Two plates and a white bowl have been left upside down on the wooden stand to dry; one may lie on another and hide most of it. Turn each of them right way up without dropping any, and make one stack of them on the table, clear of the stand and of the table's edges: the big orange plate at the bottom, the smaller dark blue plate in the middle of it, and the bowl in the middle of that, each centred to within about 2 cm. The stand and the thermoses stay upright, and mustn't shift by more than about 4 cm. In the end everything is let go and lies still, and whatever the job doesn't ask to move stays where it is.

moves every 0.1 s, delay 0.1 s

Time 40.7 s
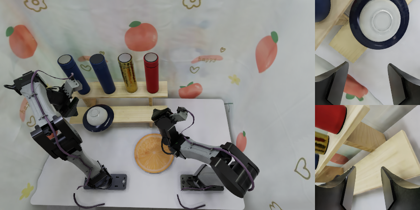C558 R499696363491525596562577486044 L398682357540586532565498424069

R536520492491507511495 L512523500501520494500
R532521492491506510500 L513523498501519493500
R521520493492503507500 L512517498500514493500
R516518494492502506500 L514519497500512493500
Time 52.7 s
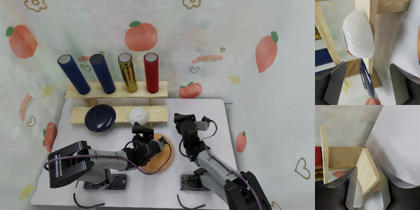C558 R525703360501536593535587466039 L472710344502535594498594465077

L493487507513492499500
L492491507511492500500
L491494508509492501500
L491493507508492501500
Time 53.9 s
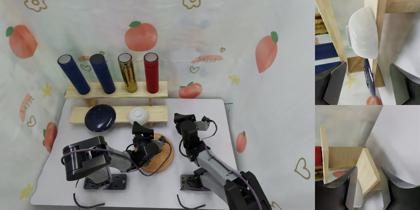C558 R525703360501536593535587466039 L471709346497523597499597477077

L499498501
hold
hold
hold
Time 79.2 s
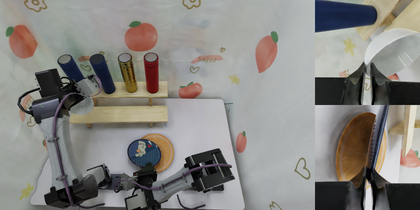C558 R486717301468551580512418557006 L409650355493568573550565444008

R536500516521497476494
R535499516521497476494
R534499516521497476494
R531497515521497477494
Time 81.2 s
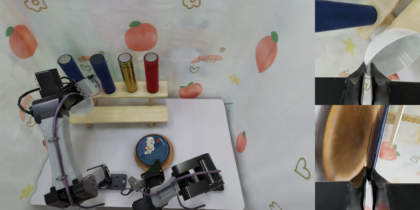C558 R496719305476540589489408538006 L409650355493568573550565444008

hold
hold
R503505502
R507510505
R506513504
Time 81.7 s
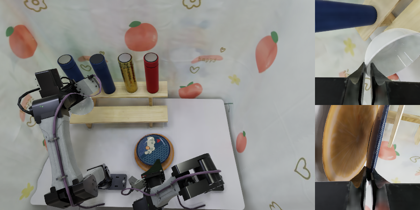C558 R498719306477540589487408537006 L409650355493568573550565444008

R500513502498500503494
R493513499498500505494
R493514499498500504494
R495513499499500503494
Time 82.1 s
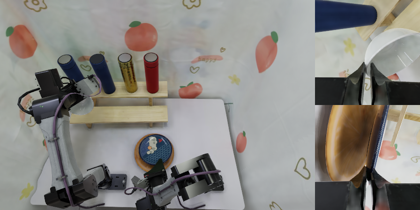C558 R499721307477540589486408537006 L409650355493568573550565444008

R495511499499501503494
R496508499497501502514
R496506499495501502507
R495505498492501503510
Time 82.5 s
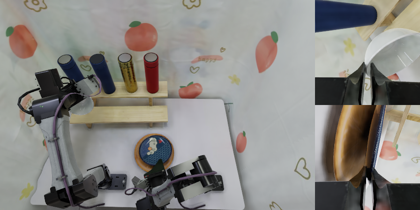C558 R499724307477539589485408536012 L409650355493568573550565444008

R495505496490501503500
R497504490490501503500
R499504484490502503500
R502504480491502502500
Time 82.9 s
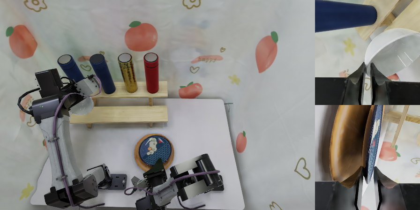C558 R499722307476540588484409537018 L409650355493568573550565444008

R502502476492502503500
R504502476492503502500 L509507497496500499492
R507503477493505501500 L517514495493501497492
R512492489492509498500 L525521492489502496492
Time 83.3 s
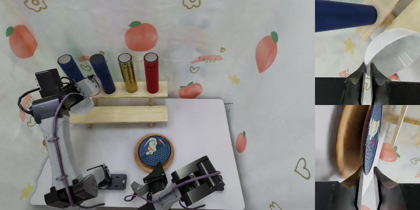C558 R498720301473541587485409538018 L410650355492569572550566443008

R516482499490512496500 L531529488485502494492
R519475506488514495500 L530532485483501493492
R522477516486516495508 L531536483480501493492
R526484524485517493508 L531539481478500493492
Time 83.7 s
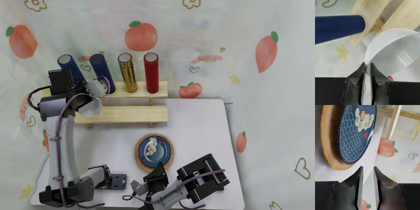C558 R501712301479543588487410541019 L419654354499574568549560436008

R530490529484517491505 L533541480477500494492
R523497518486512492500 L524535481480499495492
R524502517486509493511 L524533479480499496492
R526505518485509493511 L526534478479499496492
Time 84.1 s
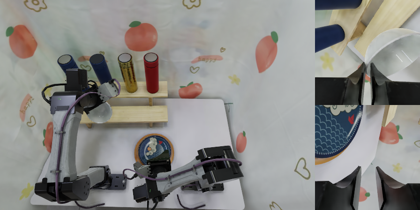C558 R508705312495549587491413548027 L428661353505582557550548427008

R531505525484511495507 L532538477477500496492
R520507517485508498500 L525533478479499497492
R518509514485505500510 L524533476479499497492
R518510514486505502510 L526533474478499498492
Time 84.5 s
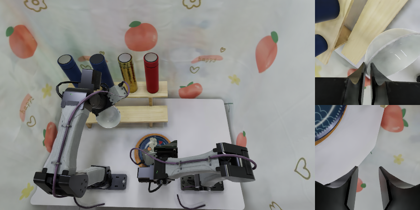C558 R518703321510553584491416554036 L436668351509588547549537421008

R524509518486507505506 L532537472475500498492
R513509513488504506500 L524532474478500499492
R512508511489502508511 L523531472478499499492
R514508511490501509511 L525531470477499499492
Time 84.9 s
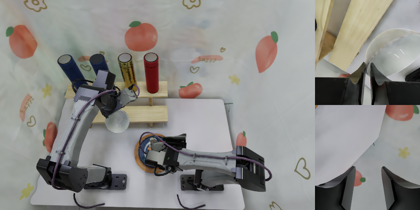C558 R529701327520558579494420560048 L446676349513593535548525416008

R522506514490502512507 L532535467475500499492
R510506510492500512500 L524530469477500500492
R506504509495497512510 L525529468477499500492
R506503509497495512510 L527527468476499499492
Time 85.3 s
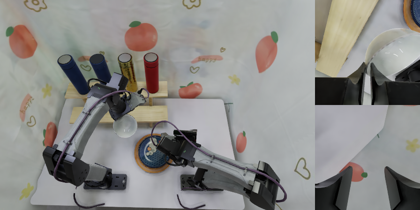C558 R541699331525562574500423564058 L455683347515596523547514413008

R516501510499497514506 L534531465474500499492
R505499510500496514500 L525526468477500500492
R501497510503492512511 L525524467477500500492
R501494510506491511511 L527523467476500499492
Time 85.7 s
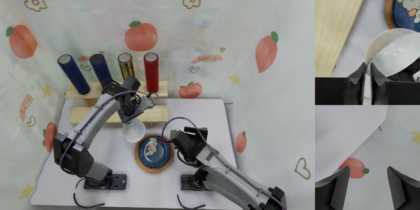C558 R552698331527562574507423563068 L464690343517598510545501411008

R509491509510492512507 L534527465473500499492
R500489511510492512500 L526521469477500500492
R496486512512489509510 L526519470478499499492
R494484512514487506510 L528518469478499499492
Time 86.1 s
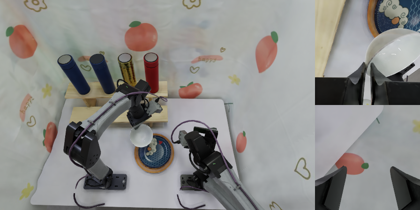C558 R561696329528559576509419559078 L473697340518598495543487411008

R499480510518489506507 L531521468476500499492
R495480512517489506500 L526517470478500500492
R486484517512488506500 L519514473482499500492
R480486519510487507500 L513511475485498500492
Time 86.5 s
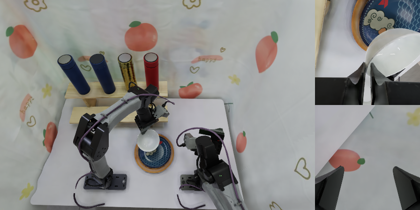C558 R567694327529552581507415552086 L481705337520596482542475412008

R478486520510488508500 L510512476486498501492
R479485519511490509500 L507515474485499503492
R480485519512491510500 L504516472484499504492
R481485518512492510500 L501514470483499504492
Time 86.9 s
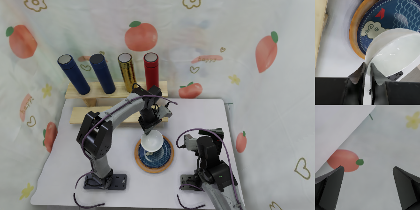C558 R567694327527552581504415553086 L485708337522596482541474413008

R482486517511492510500 L500512470484499504492
R484487515510493508500 L499511470484499504492
R487489512508495507500 L499511470484500504492
R491491509506497505500 L499511470484500505492
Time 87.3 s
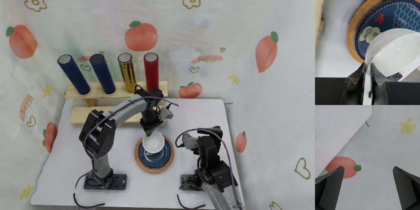C558 R564692330520549585505413549086 L487711337523595480541471413008

R495493506504498503500 L497508471485499505492
R497495504503499502500 L496505471485499505492
R499497502 L495503471485499505492
L494502471485499505492
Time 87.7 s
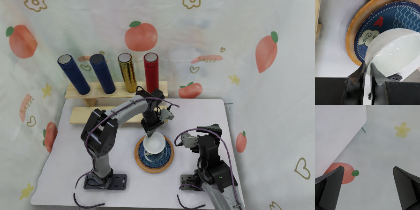C558 R562691332516546587507411545086 L488713336523595479541471414008

L494502472485499505492
L494502472485499505492
L493502473487500505492
L491499476489500505492
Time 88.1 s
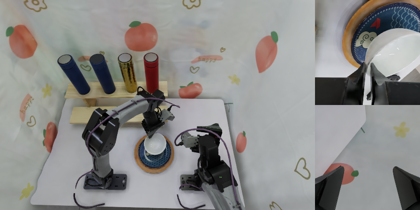C558 R562690332516545588508411545086 L489714335524594476541468415008

L490496481491500505492
L490495486493500505492
L492497490495500504492
L494497494497500503492
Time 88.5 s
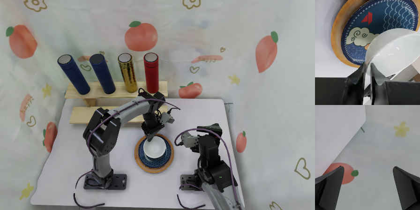C558 R562690332516545588508411545086 L488715331522593469542463417008

L497498497
L498499500
hold
hold
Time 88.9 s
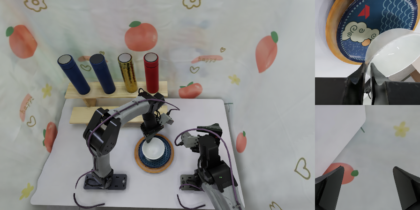C558 R562690332516545588508411545086 L487714329519592466543461419008

L501500502
L501500502
L501500502
L501500502
L501500502
L501500502
L501500502
L503504504502498500492
L505508506504497501492
L505510506504497500492
L505512506504498500492
L503514506504499500492
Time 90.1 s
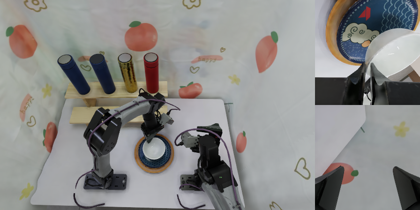C558 R562690332516545588508411545086 L487714329519592467545462419008

L501516504
L500515503
L500513503
L501511504503500500514
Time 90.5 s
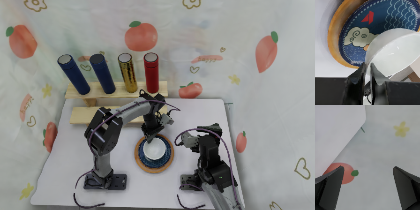C558 R562690332516545588508411545086 L488717329519593468546462420008

L501510503503500500508
L500507503502500500517
L500505504502501500508
L498497507502501500506
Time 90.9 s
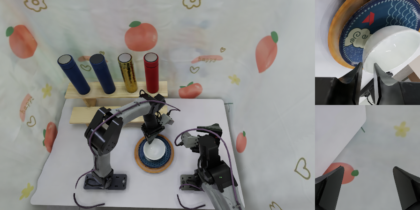C558 R562690332516546588508411545086 L488717329520593468546462420022

L496488510
L495480512
L493475513
L484464516504497500508
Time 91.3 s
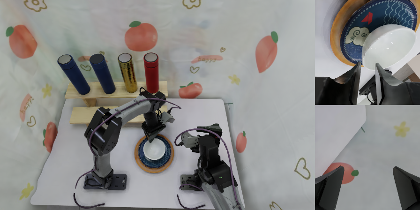C558 R562690332516546588508411545086 L489713331520593469546463419025

L478453520505494500508
L467451524509489499523
L459451526513485498519
L456461522514484498529
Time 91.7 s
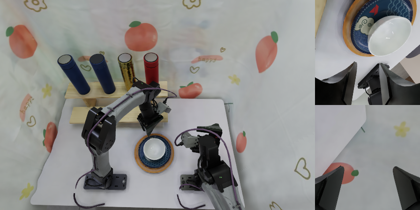C558 R562690332516546588508411545086 L484702338525593473553464423045

L461470519514486499519
L469479516513489500511
L478487512510492501500
L479491510509493501518
